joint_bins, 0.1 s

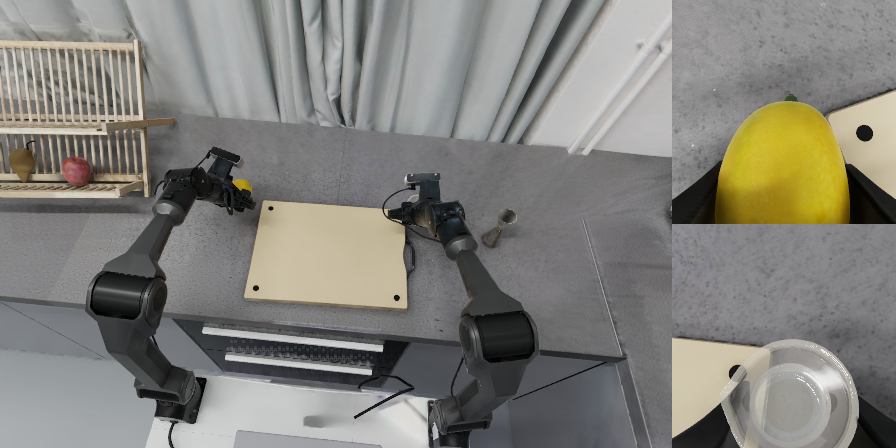R joints 12 96 -74 -2 35 5, 441 -204 72, 59 8 -80, 14 -99 0, 44. L joints -2 98 -80 -15 46 26, 438 239 78, 50 -17 -85, -35 -94 -2, 58. Camera -126 -37 883, 53 3 -85, 9 -100 2

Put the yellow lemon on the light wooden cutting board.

134 123 134 127 126 129 95 120 124 133 133 126 121 134
